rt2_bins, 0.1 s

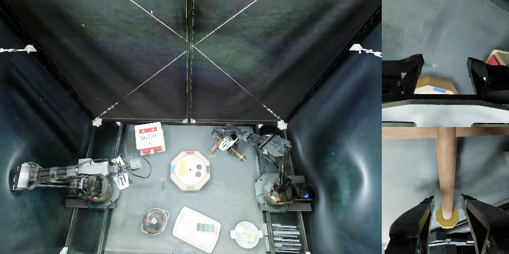R 245 -271 22, -22 -34 -91, 71 -70 9, 35. L 43 296 178, 9 -20 -98, 91 41 0, 64. Camera -206 -10 1247, 44 0 -90, 2 -100 1

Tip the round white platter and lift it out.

0 130 132 138 127 128 128 109 131 120 126 133 131 139 167
